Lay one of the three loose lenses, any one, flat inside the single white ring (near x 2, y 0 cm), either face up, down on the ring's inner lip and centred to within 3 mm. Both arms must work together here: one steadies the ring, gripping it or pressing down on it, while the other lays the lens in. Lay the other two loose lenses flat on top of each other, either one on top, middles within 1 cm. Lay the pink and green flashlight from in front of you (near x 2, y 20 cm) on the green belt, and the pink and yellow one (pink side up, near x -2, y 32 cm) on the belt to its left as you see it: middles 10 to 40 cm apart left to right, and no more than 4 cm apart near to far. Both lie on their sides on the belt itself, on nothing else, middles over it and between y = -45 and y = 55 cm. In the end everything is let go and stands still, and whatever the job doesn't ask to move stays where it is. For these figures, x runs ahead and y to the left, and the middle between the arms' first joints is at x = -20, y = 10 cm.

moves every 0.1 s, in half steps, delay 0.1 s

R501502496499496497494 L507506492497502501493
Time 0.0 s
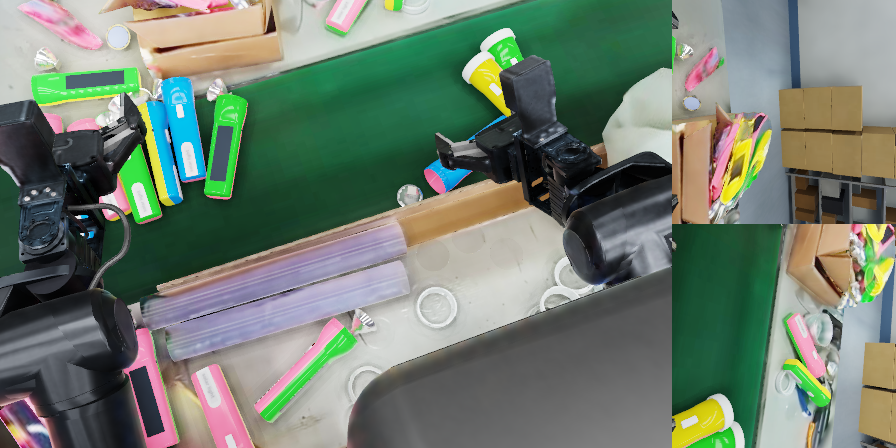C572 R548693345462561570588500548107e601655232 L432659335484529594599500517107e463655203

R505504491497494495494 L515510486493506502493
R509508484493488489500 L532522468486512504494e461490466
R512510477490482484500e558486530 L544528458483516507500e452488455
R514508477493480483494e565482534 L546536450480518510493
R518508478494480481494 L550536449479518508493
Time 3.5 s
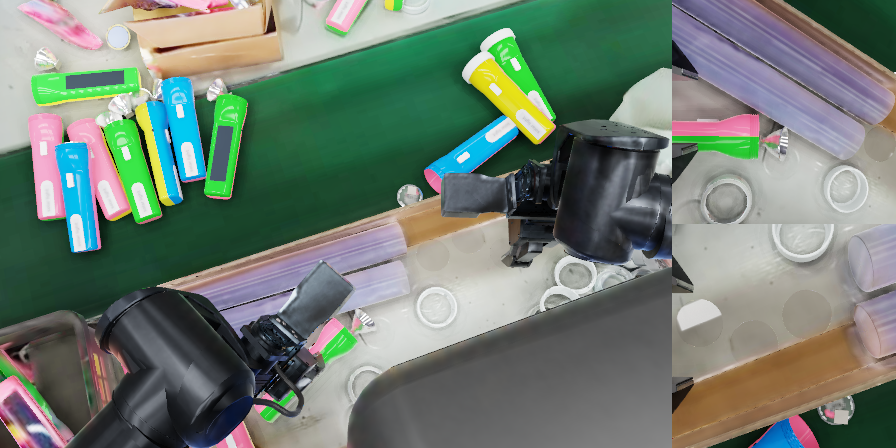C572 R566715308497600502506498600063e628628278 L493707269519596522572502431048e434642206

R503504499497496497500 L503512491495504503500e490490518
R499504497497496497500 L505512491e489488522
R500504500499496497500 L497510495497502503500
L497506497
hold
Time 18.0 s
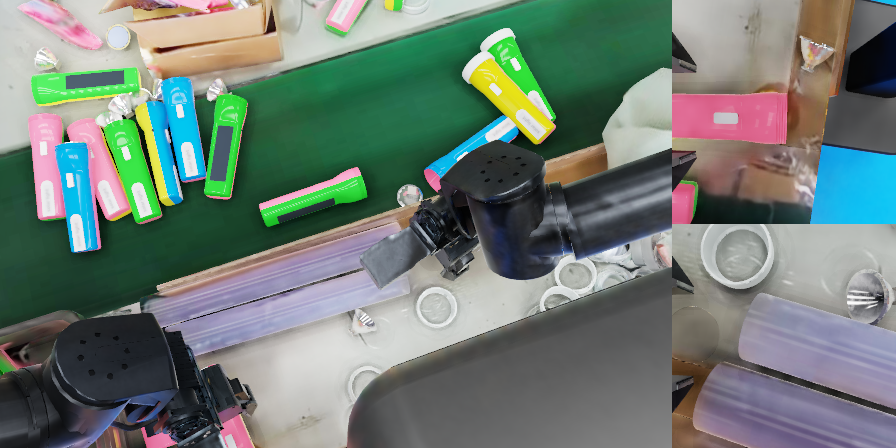C572 R541723305499600500445500584061e607624294 L468713246508599485411500455059e410596229

L494502487500506500500
L496500492
hold
hold
hold
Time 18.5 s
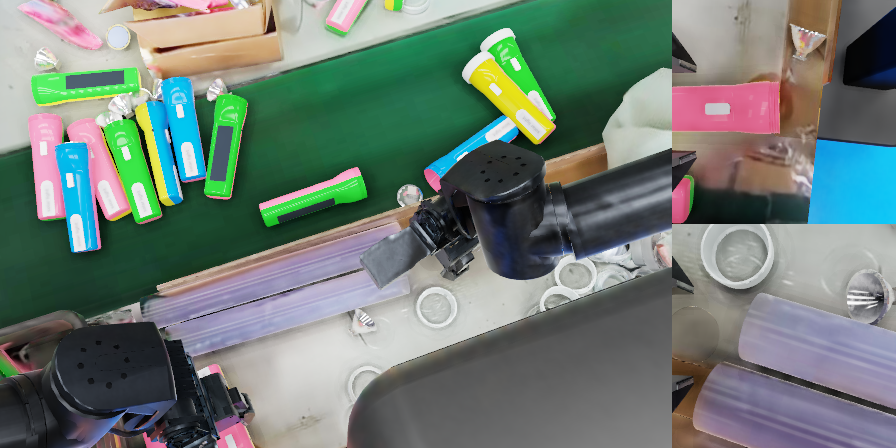C572 R541723305499600500445500584061e607624294 L467713244507599484409500458059e410597229

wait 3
R502510501 L502510501
R504520501 L503520503
R504524499 L503532503500498500500
R503522497 L503536503
R501518496 L502538501
R501516496 L502538501
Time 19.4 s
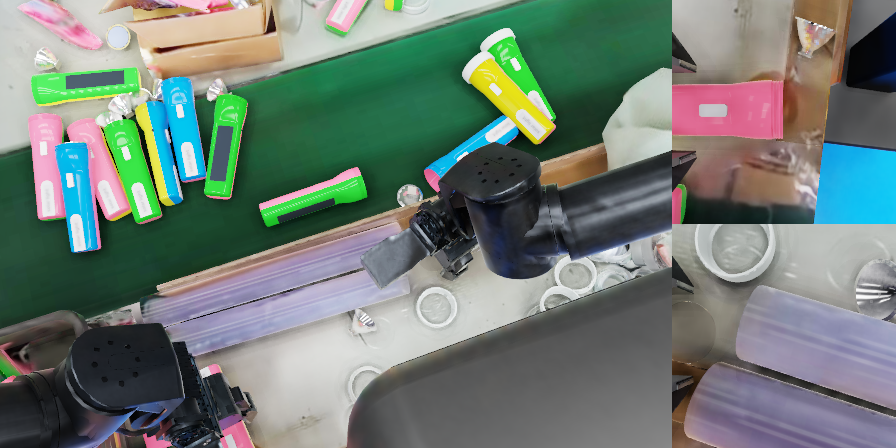C572 R541727305499600500445500584061e606626294 L467719245508599485410500457059e412600231

R501512496 L502530501
R501508496 L502522501
R501506496500498500495 L503512503500500500495
R501504498500498500495 L503504503500500500495
R501504496500500500492 L503500503500500500492
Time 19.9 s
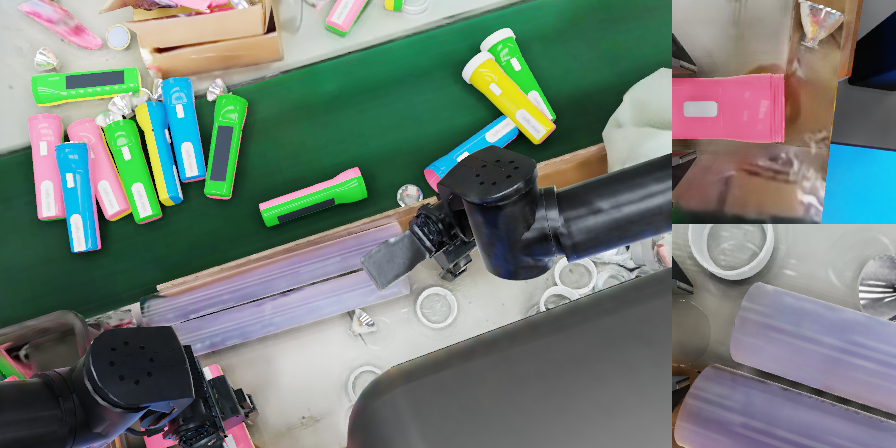C572 R541728305499600500445500583059e606626293 L467725244507598484410500457057e414603233

R503504497501500498492 L501500503500500500492
R504504495501500498492 L501500503500500500492
R504506495500500500492 L501500503500500500492
R506504494500500500492 L501502503500500500492
R506504494500500500492 L502502501500500500492
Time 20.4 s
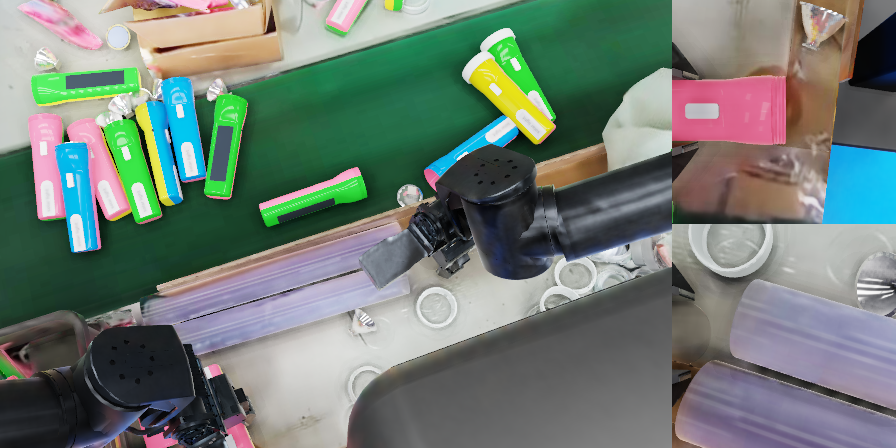C572 R540728306499600500445500584050e606626293 L467725245507598484410500457044e414603234

R506504494500500500492 L500500500500500500492
R506504496501500498492 L500500500500500500495
R506504496501500498495 L500500500500500500495
R506504496500500500495 L500500500500500500506
R506500496498500499506 L500490500
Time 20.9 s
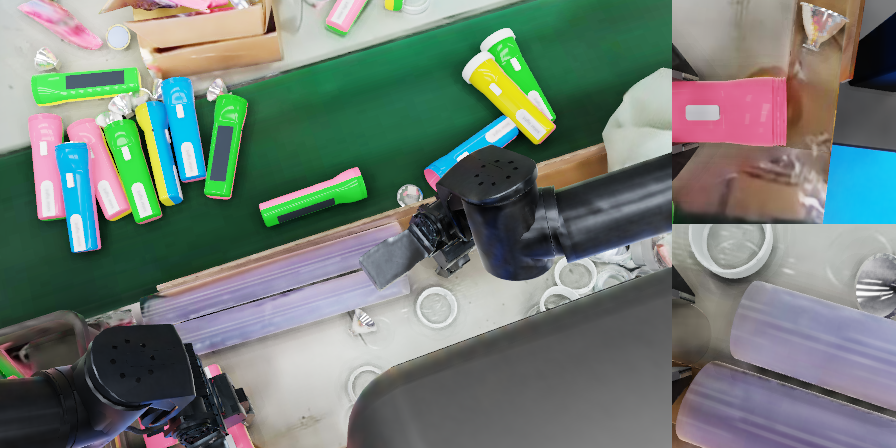C572 R541728305499600500445499584047e606626293 L468725245507598484410500457043e414603234

R506494496 L500480500
R503486497 L500464500
R502480501 L498458499
R501482503 L498460499
R501488503 L497474501
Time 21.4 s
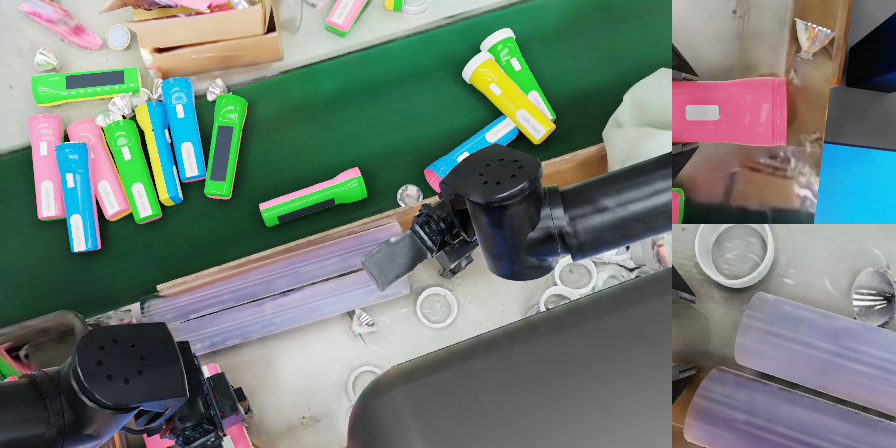C572 R541725304500600499445500583047e607625294 L468718245507598484409500457043e412600231

R501490503 L497480501
R501490503 L498480499
R501492503 L499480497
R501492503 L499482497e491494482
R501492503 L497484497e491496482
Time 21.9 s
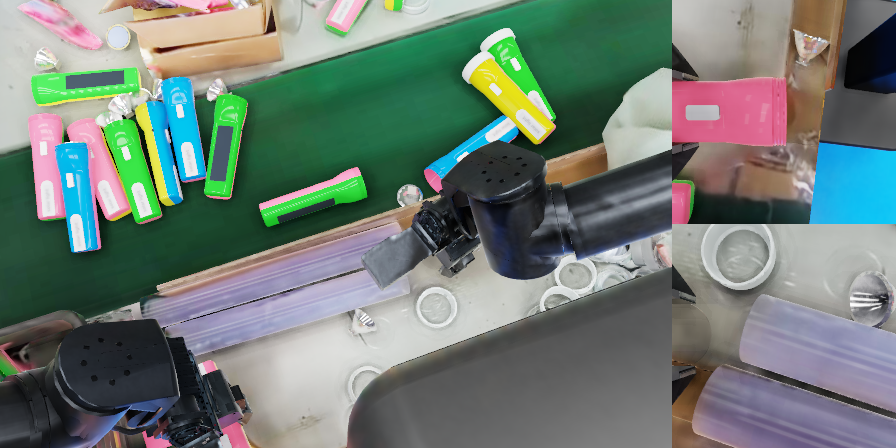C572 R541723304500600499445500583047e607624294 L468713245507598484409500458043e410597229

R501492503 L499484502
R501492503 L499484502
R501494503 L499488504
L499494502
L500496500
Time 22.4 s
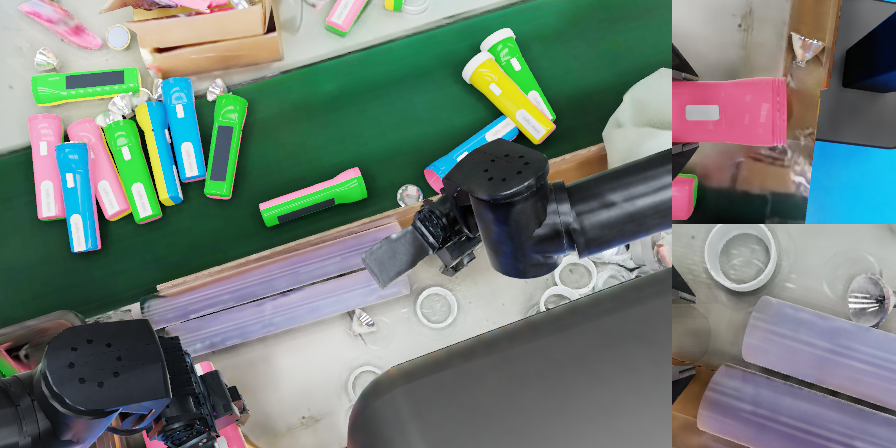C572 R541722305500600499445500583047e608624295 L468711245507598484410500457043e409596227

hold
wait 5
L497496508500494500500
L497494516500490500500
L494490532502484501500
L490488543502476501500
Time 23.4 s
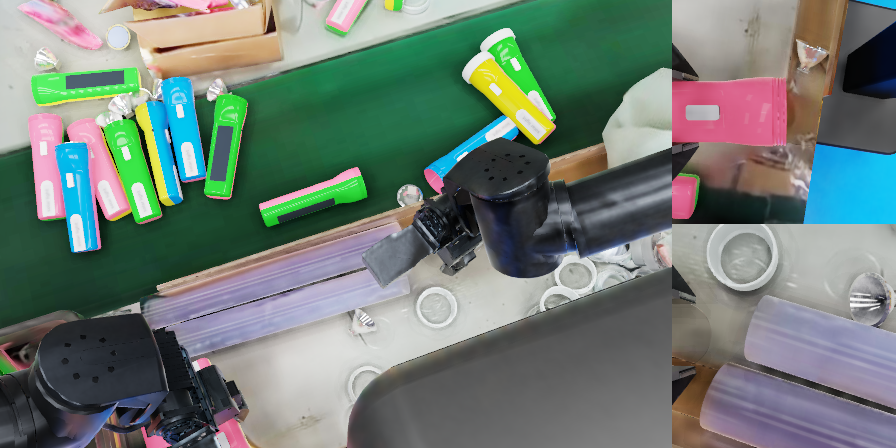C572 R541722305500600500445500584047e608624295 L468709246509598484412500453043e409595226

L486488556502468501500
L483490564502464501500
L481494570502464501500
L484498568500464500500
L486500567500464500500
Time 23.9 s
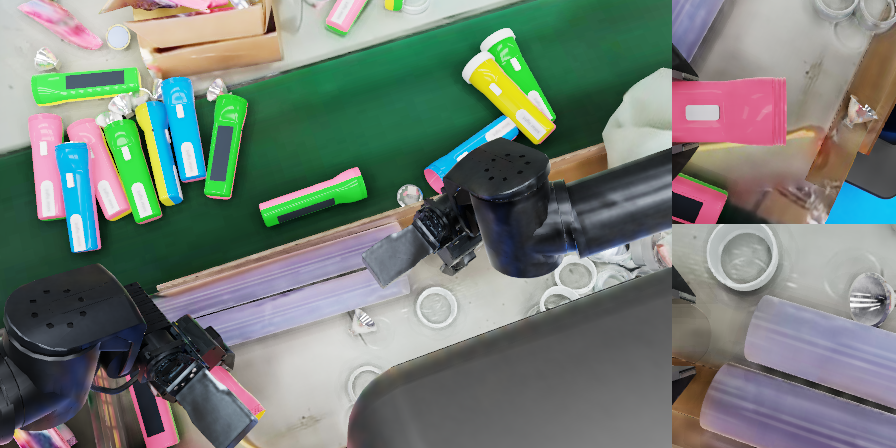C572 R541722305500600500445500584047e608624295 L464706261513598487430500428043e409594226

L488502568502466501500
L488502568502466501500
L488502568502464501500
L488502570502464501500e511522512
L488502568502464501500e512524515
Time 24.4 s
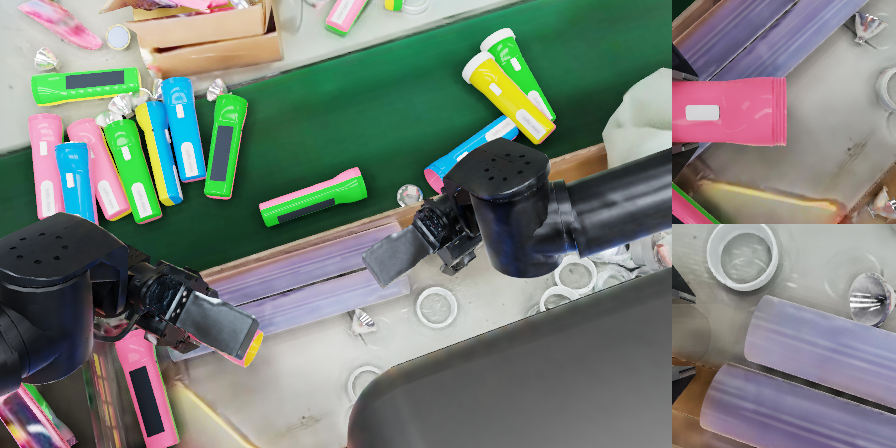C572 R541722305500600500445500584047e608624295 L460706278516598492458500409043e411597231

L489504566500464500500
L490502568500466500500
L488502570502464501500
L488502568502464501500
L489510564502464501500
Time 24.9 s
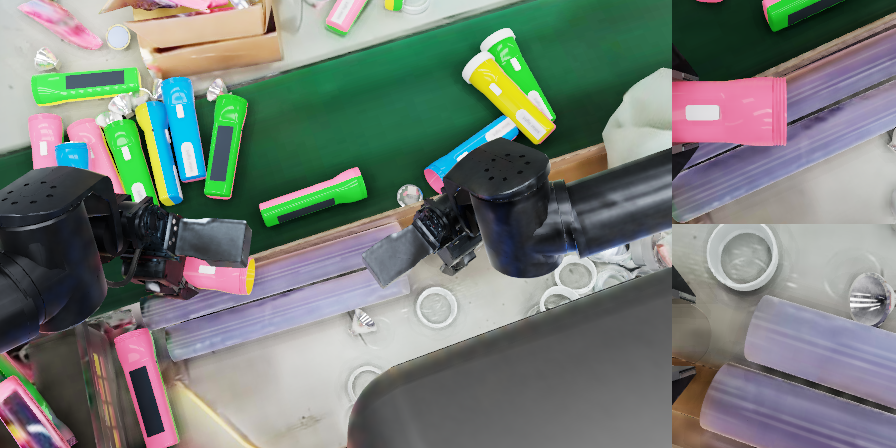C572 R541722305500600500445500584047e608624295 L456706295517598498491499400043e415601236

L490514562502464501500
L491528554500466500500
L492538550500466500500
L493556535500472500500
L496562526500480500500
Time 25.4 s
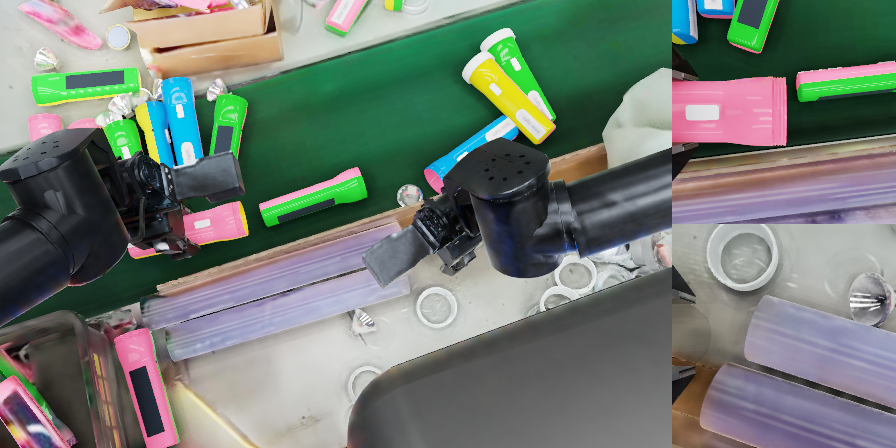C572 R541722305500600500445500584047e608624295 L453712309517599504523500403043e421607243

L499544510500488500500
L503536505e521532501
L501538504500496500500e521532501
L505540497
L504532499
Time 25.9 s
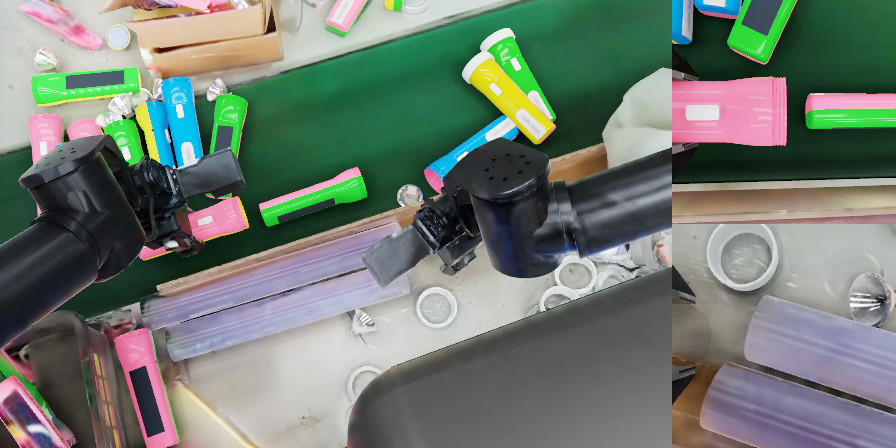C572 R541722305500600500445500584047e608624295 L452723312516599506531500405043e427615245

L504518501
L502516501
L501516503
L502518501
L502518501
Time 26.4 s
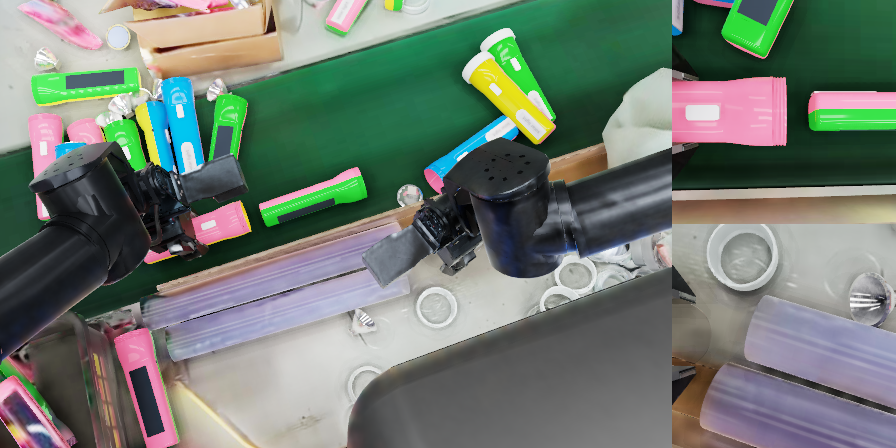C572 R541722305500600500445500584047e608624295 L452727312516598505531500405043e430618246

L504518499
L503514499
L503512499
L502508501
L504506501
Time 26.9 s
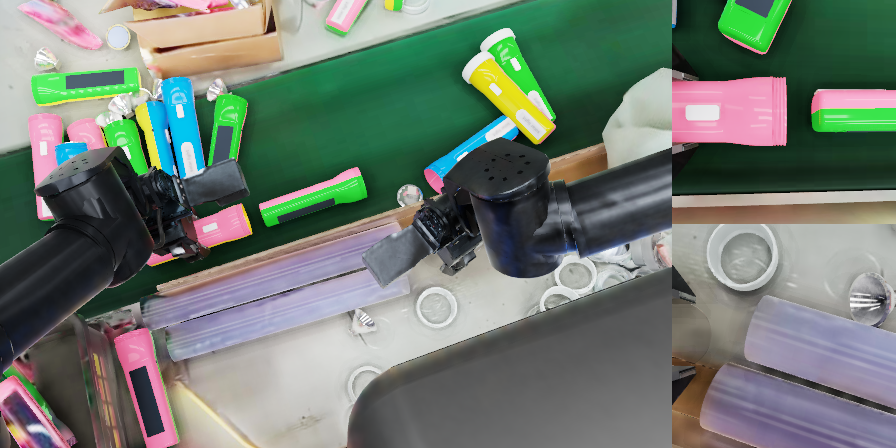C572 R541722305500600500445500584047e608624295 L452730312516598505532500405043e432620246

L504504501
hold
hold
L502502501500500500514
L502500501500500500512
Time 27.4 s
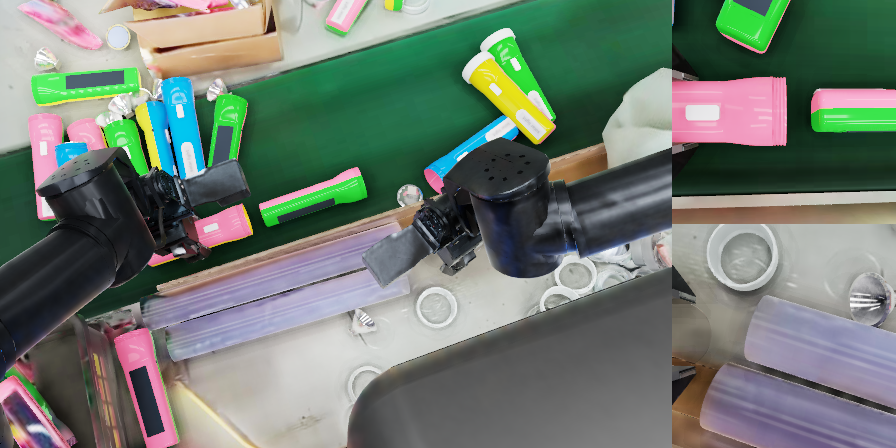C572 R541722305500600500445500584047e608624295 L453731312516599505531500405044e432620246

L500488500500500500509
L500476500
L498450499501498498500
L501432496503496499500
L518422491506492496500
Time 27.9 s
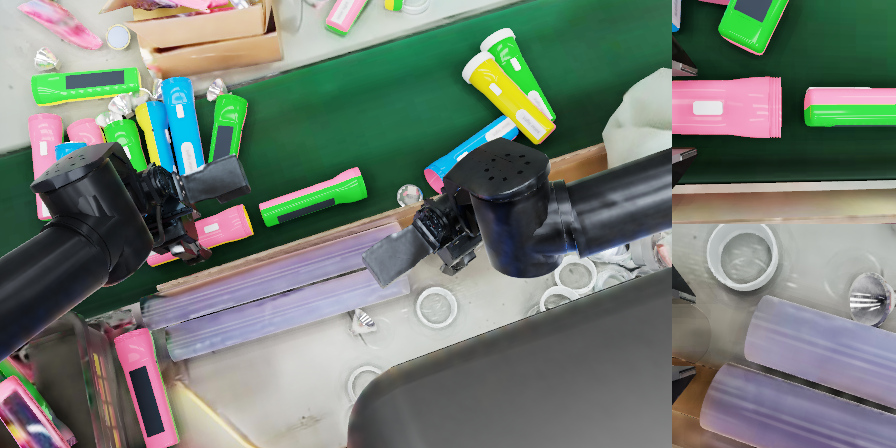C572 R541722305500600500445500584048e608624295 L453724311517598505532500405055e429617244

L532420485509488490500
L547440478513484487506
L555462474515480488506
L549480472508486488500
L551490473508486488500
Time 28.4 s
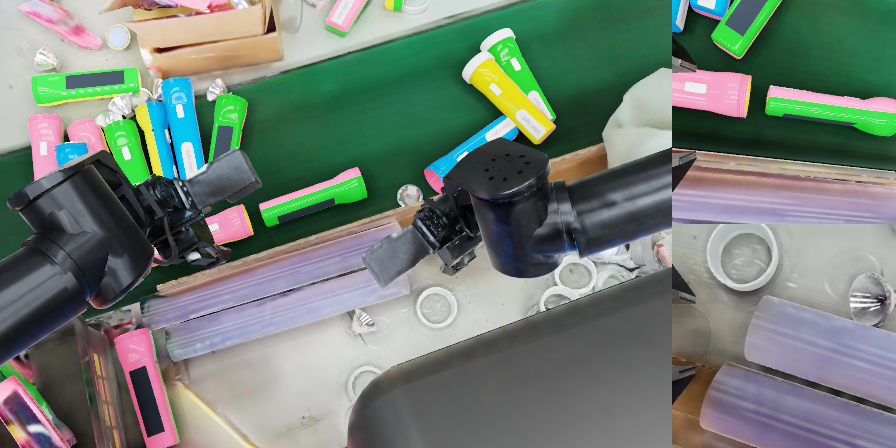C572 R541722305500600500445500584048e608624295 L464710307523596518545506411060e420613236

L556494476512482489500
L560498471508484488500
L560500471509484486500e506540462
L564500473511482487500e509546459
L561504469506484487500
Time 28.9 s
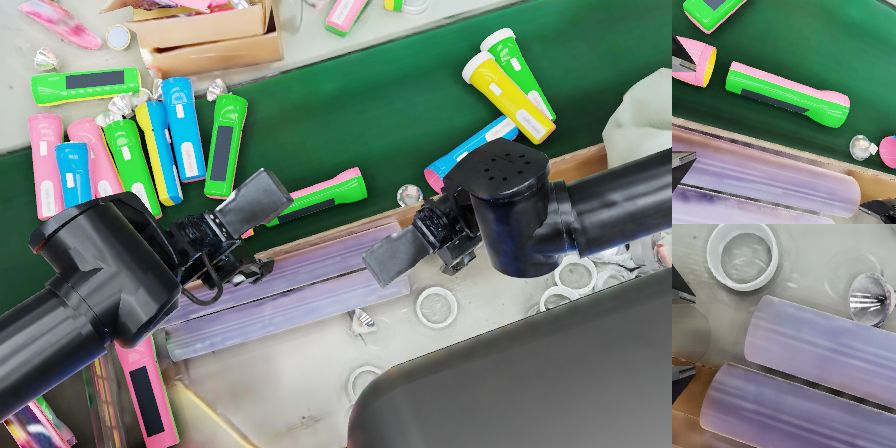C572 R541722305500600500445500584048e608624295 L478708302529590533559510420060e419620228

L562502472509484486500
L568500474511482487500
L565502469509484486500
L568500472509484486508
L569502470511482487508
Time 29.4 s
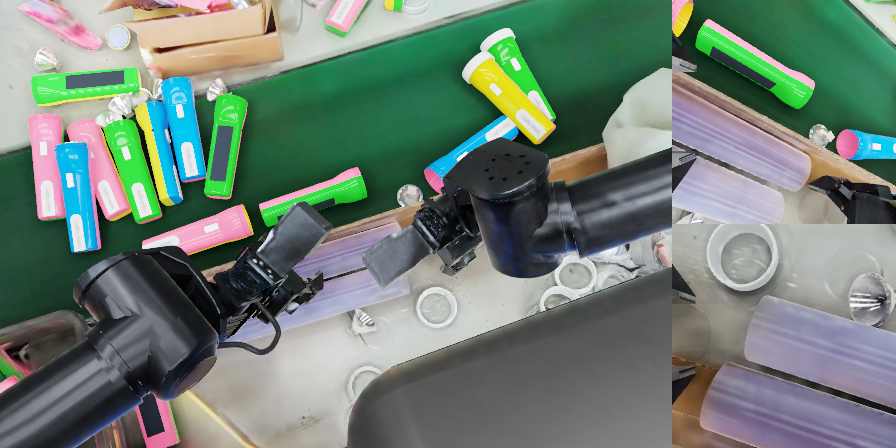C572 R541722305500600500445500584048e608624295 L493708297532583546572511432061e423629220

L568500472509484486505
L565504469507484485500
L568500474511482487500
L567502469508486488500
L569502468509486486500e541540459
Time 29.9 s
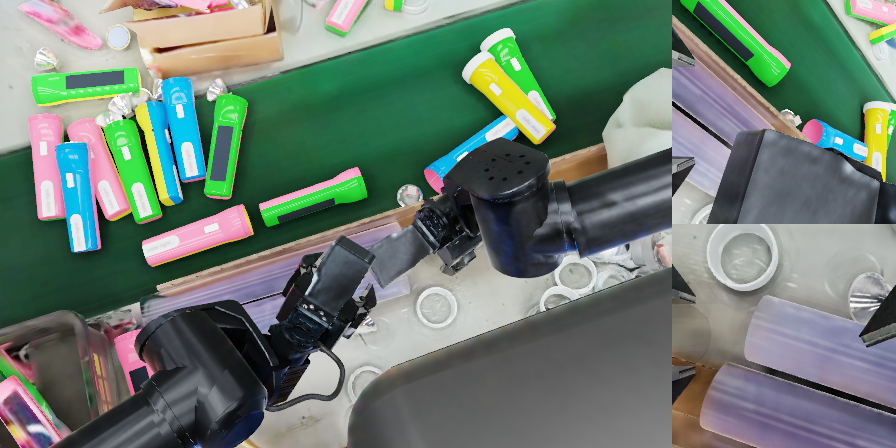C572 R541722305500600500445500584048e608624295 L509707292531573560584509446067e430638212

L569502468511482487500e549542455
L566504467507484485500
L565508469509484486500
L567512469510480489500
L562514466506486489500
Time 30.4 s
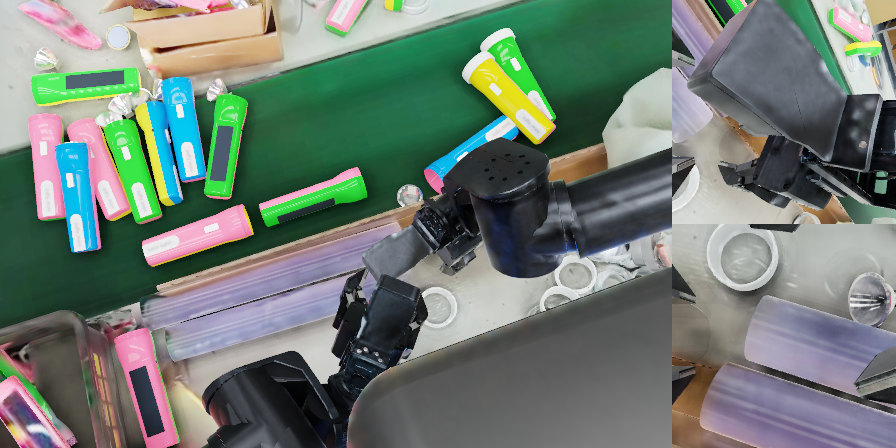C572 R541722305500600500445500584048e608624295 L525706288527562574592505462067e441647203

L552522475505484491500
L543528485508480494500
L545530479506484494500
L527522483501492496500
L516520489501492498500
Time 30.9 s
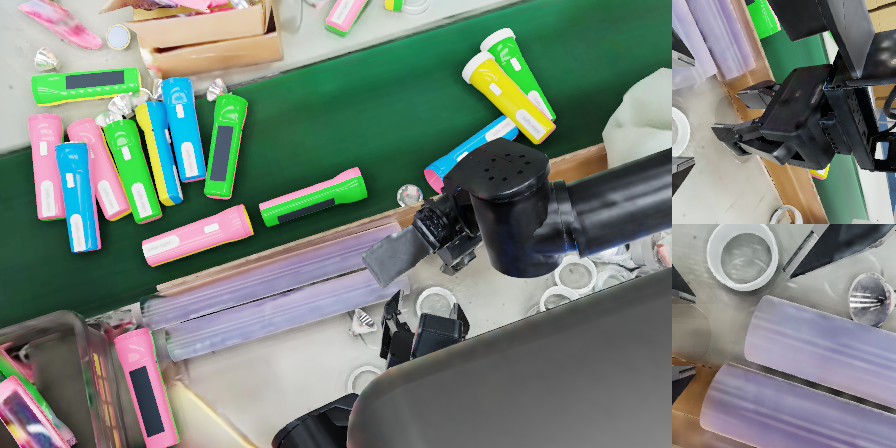C572 R541722305500600500445500584048e608624295 L536711284520554582597501476067e455653197

L514520496504490499500
L517522493503492499500
L513520494501494498500
L510516495501494498500
L508512496
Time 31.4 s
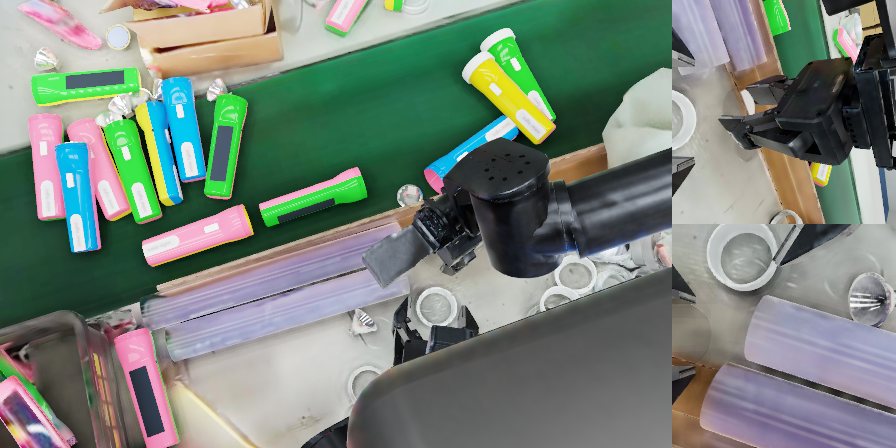C572 R541722305500600500445500584048e608624295 L539715284514552585599500484067e462655196

L508512496502496501500
L507512498502494501500
L510514495500494500500
L508508496
L503504497
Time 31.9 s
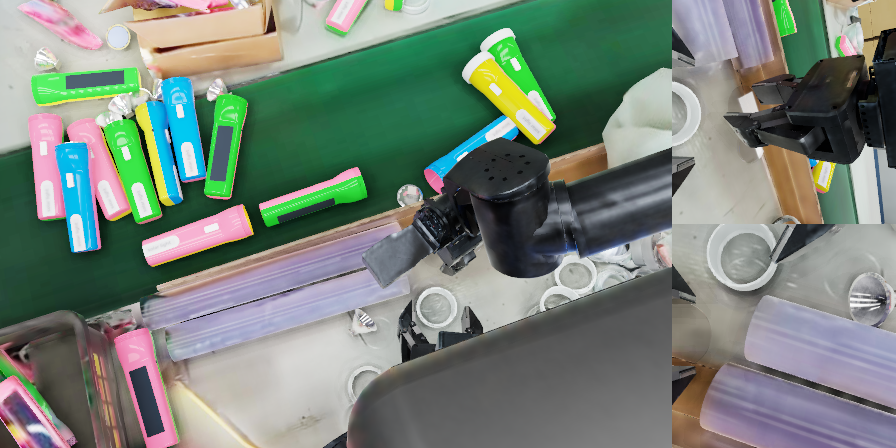C572 R541722305500600500445500584048e608624295 L540717283510550586599500488067e467656196

hold
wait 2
R499498496500506500500 L500512500
R499494491500510500500 L502522501
R497488478500522500500 L503528505
R495482469500530500500 L503528511
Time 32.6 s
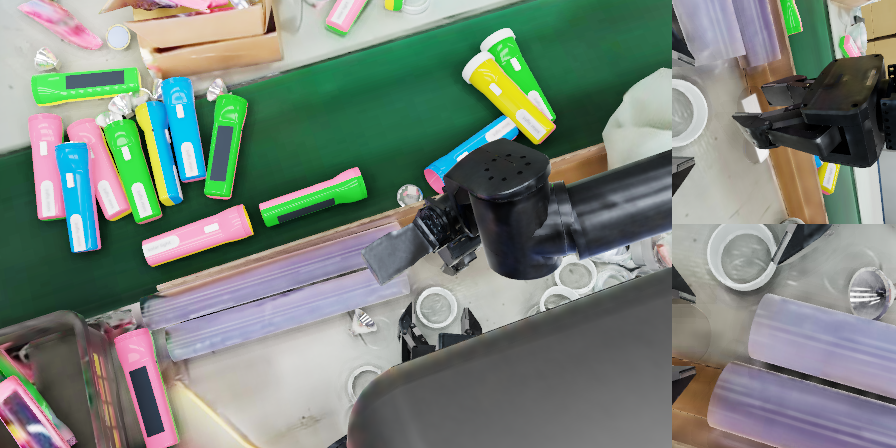C572 R542721305501600500451500587048e608625294 L540721283510550586599500489067e468656196

R493486458499534502500 L500520513
R494490456499536504500 L499510515
R494498449497538503500 L501504511503500499495
R494502448495538503500 L500500506503500499495
R494508448491530510500 L499500502500500500492
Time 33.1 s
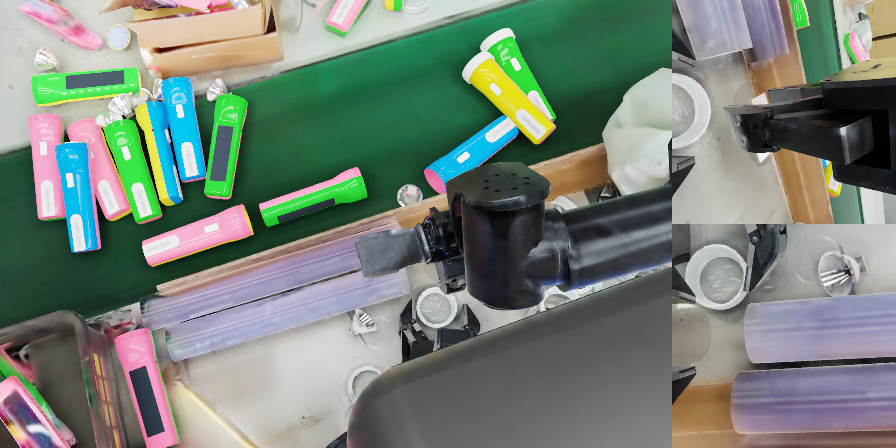C572 R542717297500600502482498598048e608633286 L541724285510550586599500489065e471657198

R496508467493516508500 L499500502500500500492
R504508482495506503500 L499500502500500500492
R502504494 L499500502500500500492e494500511
L499500502500500500492e494500511
L500500500499502502495
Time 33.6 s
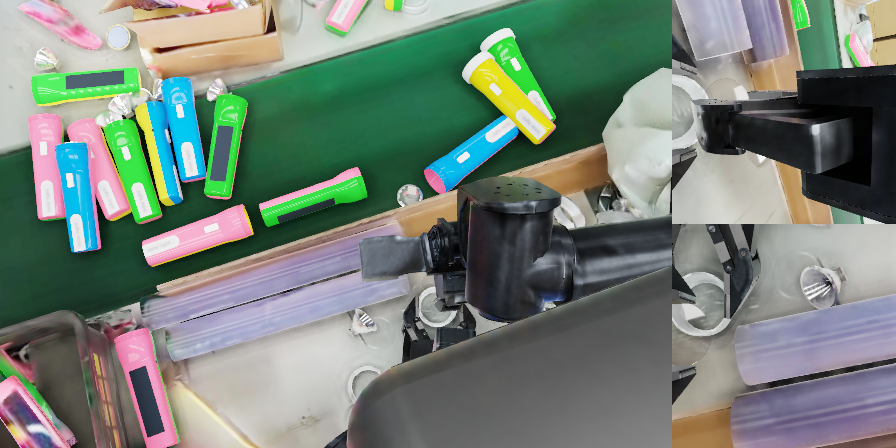C572 R541718292496600498492501600048e609639279 L541724286510550586599499489056e471657198

L499502497499500502495
L500500500500500500506
hold
hold
hold
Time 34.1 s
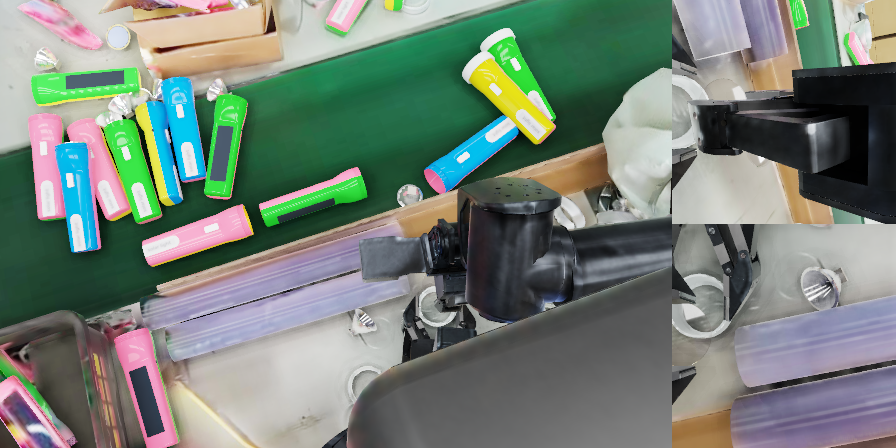C572 R541718292496600498492502600048e609639279 L541724286510550586599500489056e470657199

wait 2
R499500496501506498500
R500502494499510504500
R501498492501510496500
R499498483503518492500e471460562
R501496479504528489500e464458570
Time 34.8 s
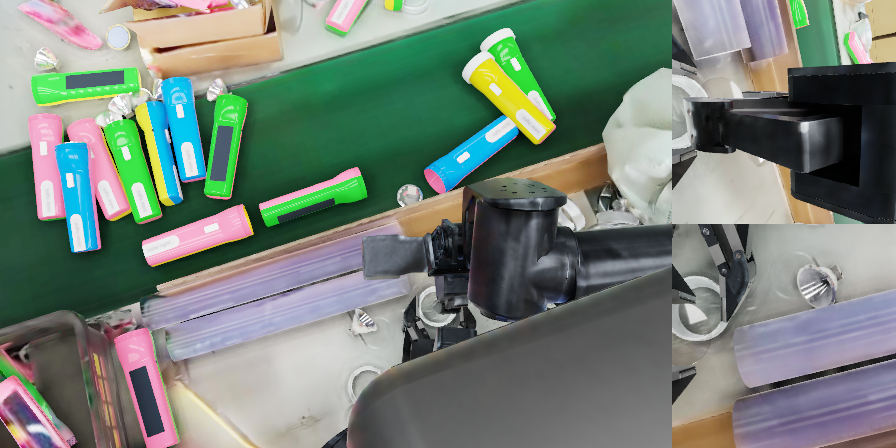C572 R541719290494600497497503600048e609640278 L541724286510550586599500489056e470657199

R497484497508526490500e465458566
R493476496507528492500e472474546
R493474496506526494500e477488526
R493480496504524495500e483500507
R494490500503516497500
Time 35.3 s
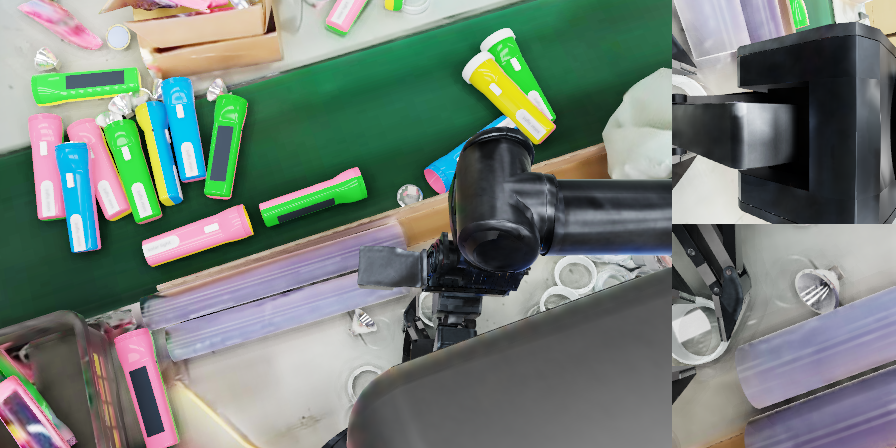C572 R542720286499600500511500599048e606636284 L541724286510550586599500489056e470657199

R497504497500506500500
R500508487e502488513
R501506492e501482522
R506502506
R505498510
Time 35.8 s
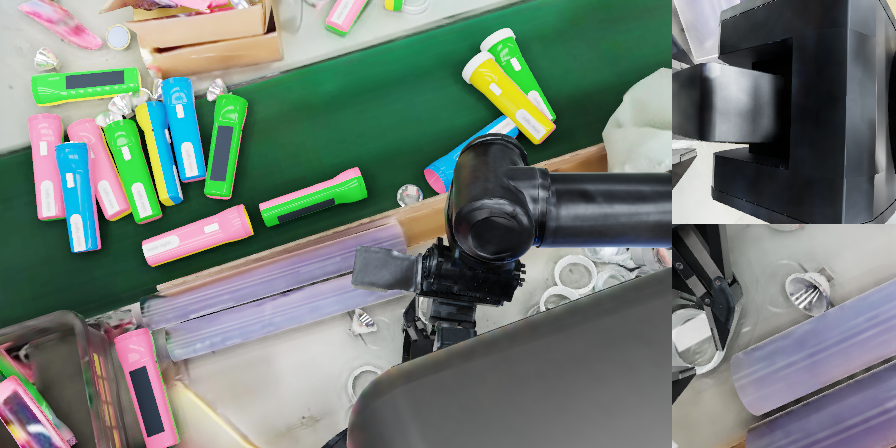C572 R541720284499600499516501599048e605635285 L541724286510550586599500489056e470657199

R503498505
R501498503
hold
R503504503
R503508505
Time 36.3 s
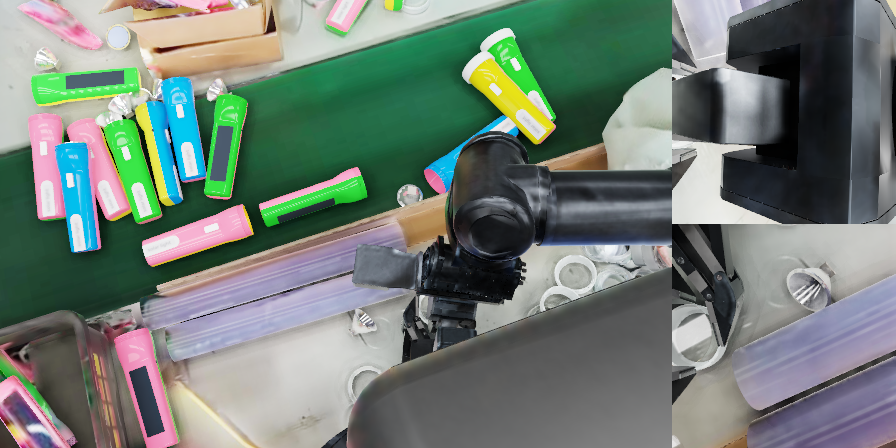C572 R541720285500600500516500599048e605635286 L541724286510550586599500489056e470657199

R501510503
R502514501e497480522
R502508501e496476526
R507504511
R502504507
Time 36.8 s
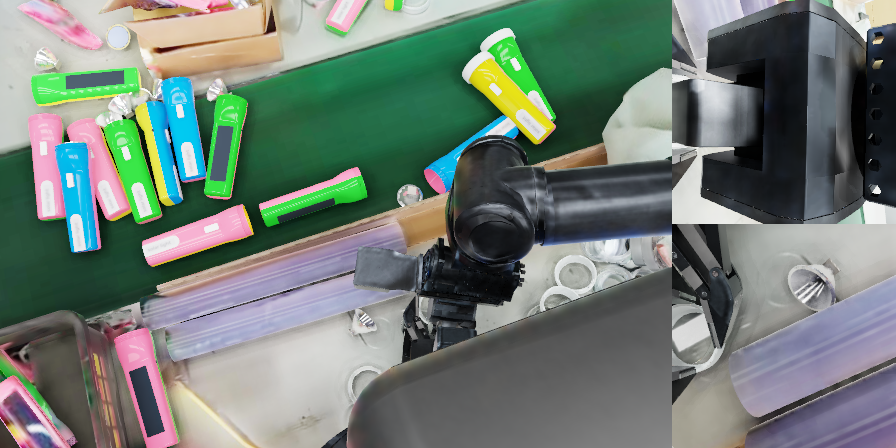C572 R541722285500600500516501599048e604632289 L541724286510550586599500489056e470657199

R500504500
Re496490511
Re496490511
R503500505
R501500503
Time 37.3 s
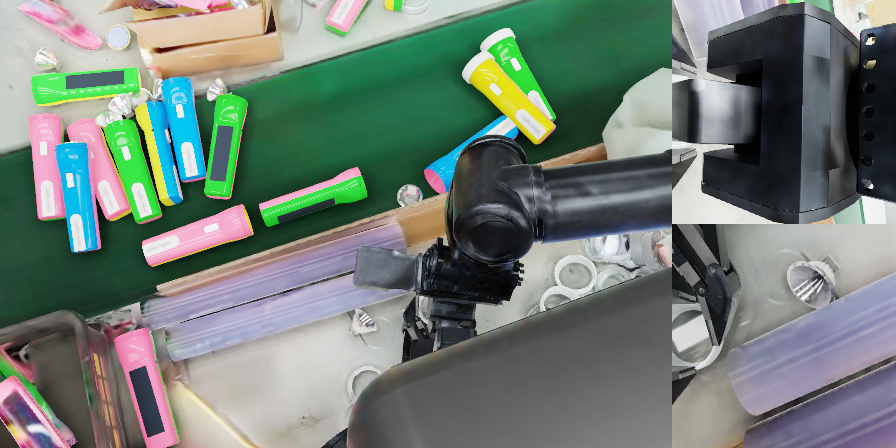C572 R541723285500600500516500599048e604631290 L541724286510550586599500489056e470657199

hold
hold
hold
hold
hold
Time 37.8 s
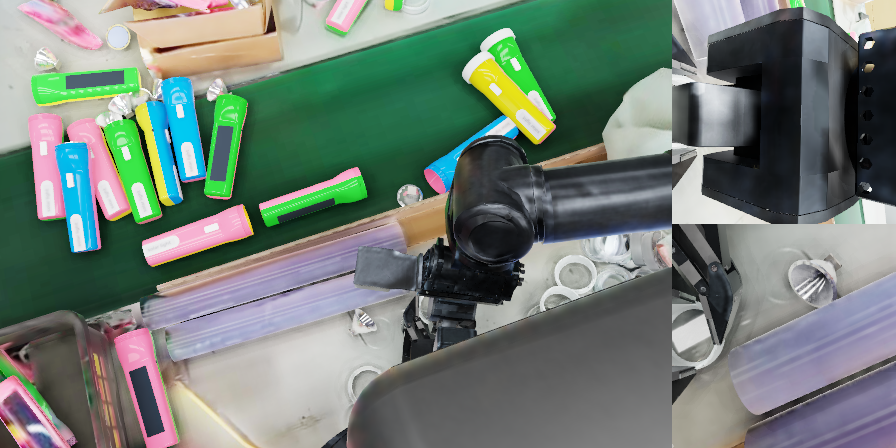C572 R541723285500600500516500599048e604631290 L541724286510550586599500489056e470657199

hold
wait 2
R499500502500500500514
R499500502500500500508
hold
hold
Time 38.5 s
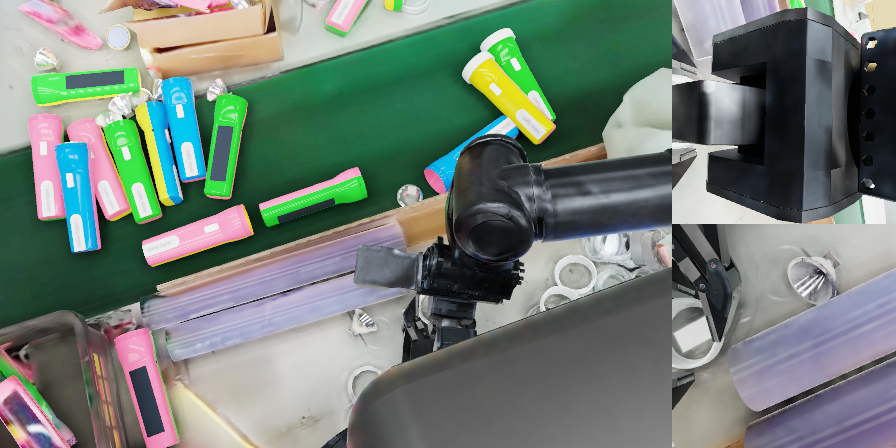C572 R541723285500600500516500599056e604631290 L541724286510550586599500489056e470657199

hold
hold
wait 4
R500486500 L500500500500500500514
R500474500 L500500500500500500513
R501450504 L500500500500500500509
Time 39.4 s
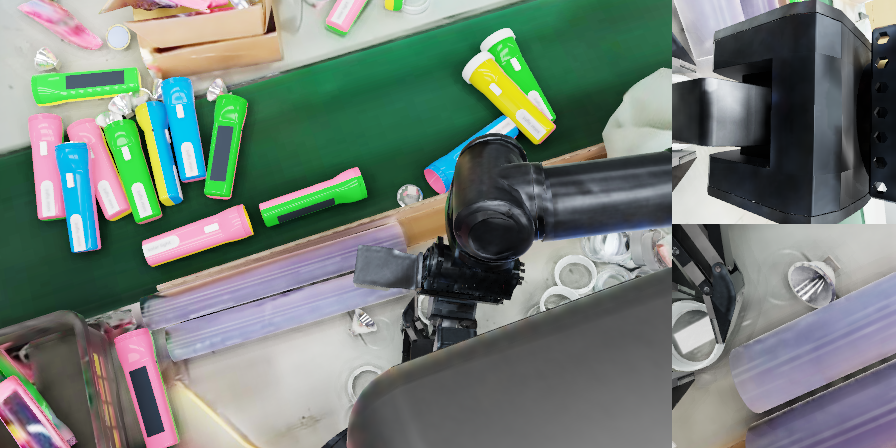C572 R541721285500600499516501599056e604630291 L541724286510550586599500489062e470657199

R504432508e510464527
R501448511e507460530
R508450526 L500492494
R513440525 L499484489
R510444528 L497486489
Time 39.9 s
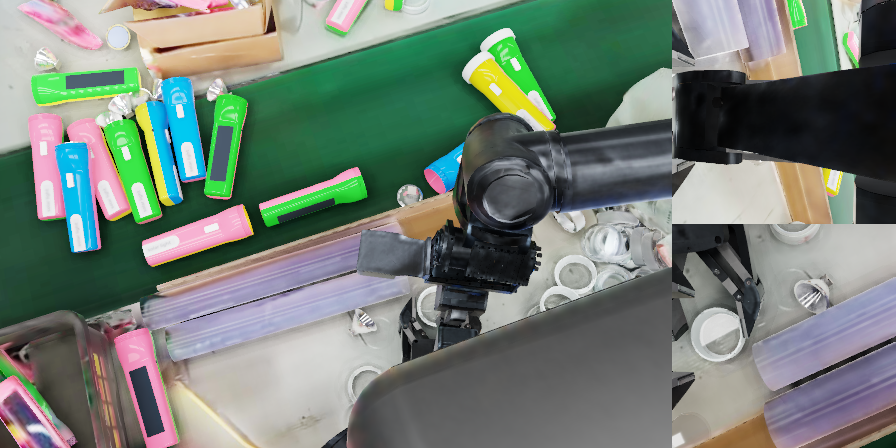C572 R542708286500600499516501599056e606623296 L541723286510550586599500488067e469656199

R511440535e513442532 L494468485
R517430537e516430535 L489448482
R515440543 L492450485
R511460531 L493462489
R506482513 L496482492
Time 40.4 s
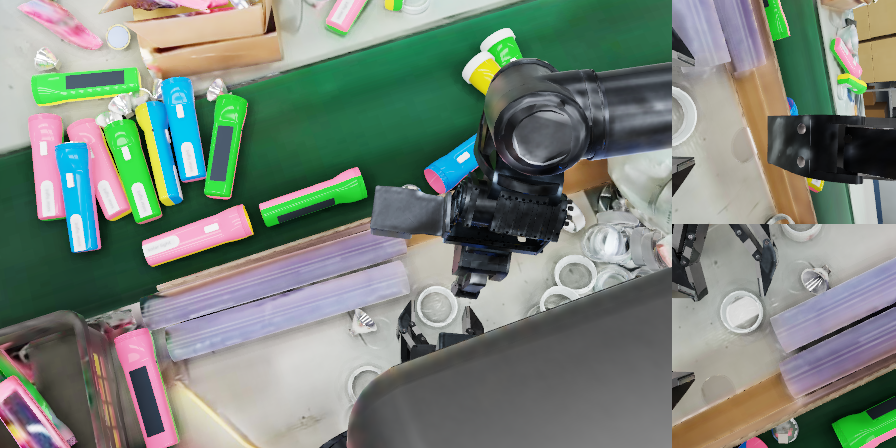C572 R545693293500600499516501599056e610611301 L539713283510550586599500488067e464655196

R502494507e502484507 L497496495
Re500486506 L499502496
R504498501 L499502497
L499502497
L499502497
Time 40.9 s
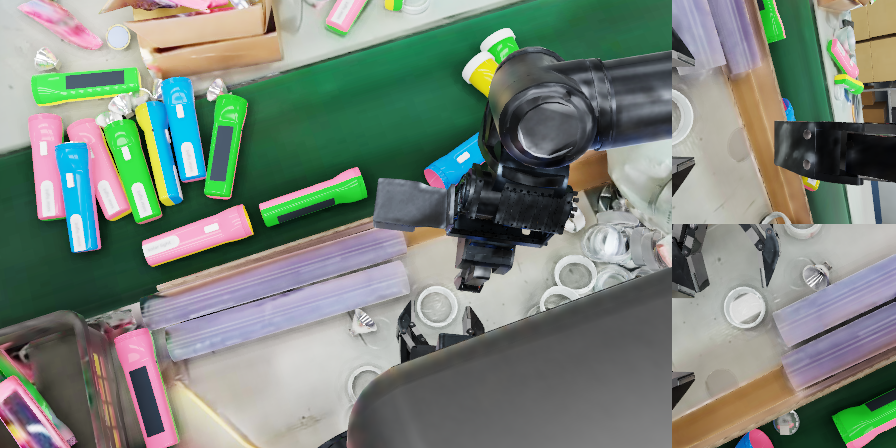C572 R546692294500600500516500599056e610609302 L539711282510550586599500488067e463655196

hold
hold
hold
hold
hold
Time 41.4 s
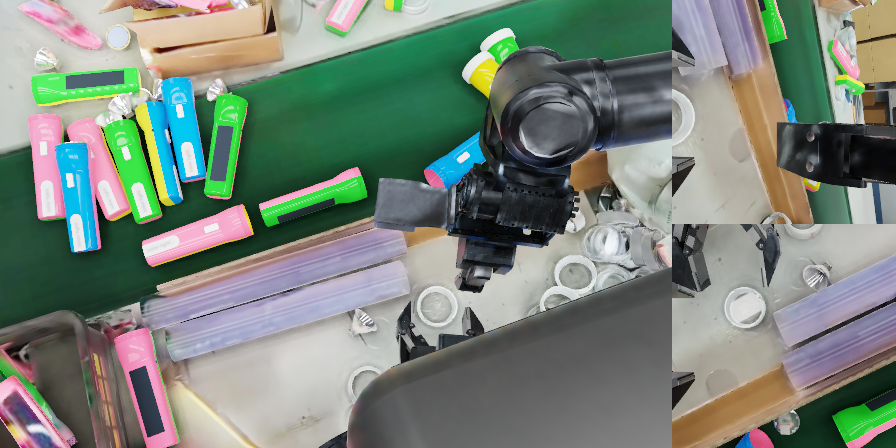C572 R546692294500600500516500599056e610609302 L539711282510550586599500489067e463655196

hold
hold
hold
hold
hold
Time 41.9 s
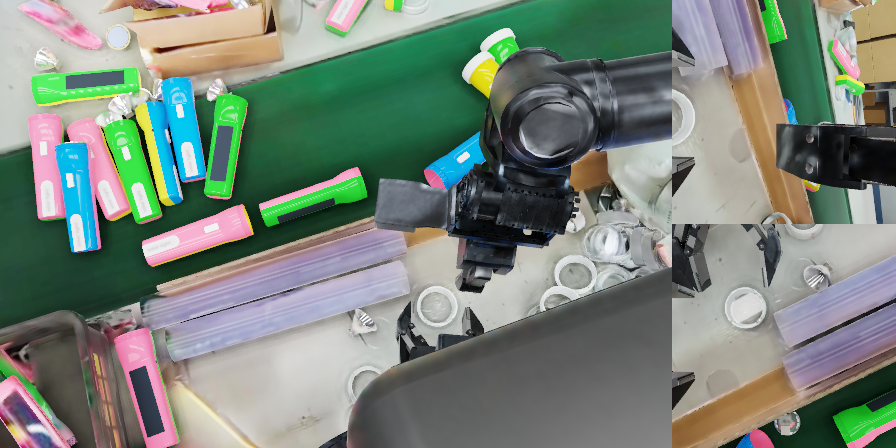C572 R546692294500600500516500599056e611609302 L539712282510550586599500489067e462655196

hold
hold
hold
hold
hold
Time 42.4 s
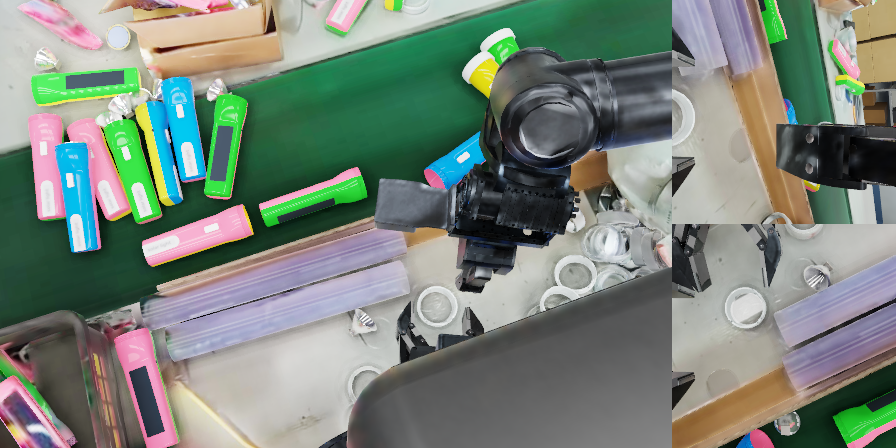C572 R546692294500600500516500599056e611609302 L539712282510550586599500489067e462655196

done
